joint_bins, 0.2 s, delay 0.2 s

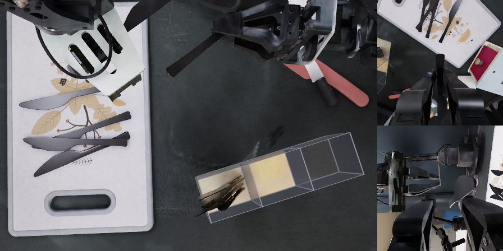R joints -1 -8 61 7 -52 87, 30 -50 221, 13 99 0, -1 0 -100, 26. L joints 0 3 -3 2 90 -36, -2 97 236, 1 -1 -100, 78 62 0, 10. Camera -116 -2 709, 7 -2 -100, 0 -100 2

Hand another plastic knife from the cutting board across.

128 128 128 128 128 128 120 128 144 105 128 135 128 10
